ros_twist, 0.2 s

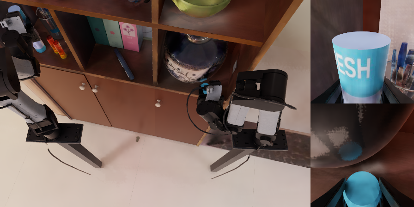R 209 -199 18, 95 12 -30, 13 -99 1, 43. L 393 540 179, 94 33 -4, 33 -94 0, 45. Camera -253 0 918, 39 1 -92, 3 -100 0

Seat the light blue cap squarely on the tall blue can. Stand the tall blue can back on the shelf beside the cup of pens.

right_twist: {linear: {x: 0.000, y: 0.000, z: 0.000}, angular: {x: 0.00, y: 0.00, z: 0.00}}
right_gripper: {position: 0.037}
left_twist: {linear: {x: 0.000, y: 0.000, z: 0.000}, angular: {x: 0.00, y: 0.00, z: 0.00}}
left_gripper: {position: 0.034}
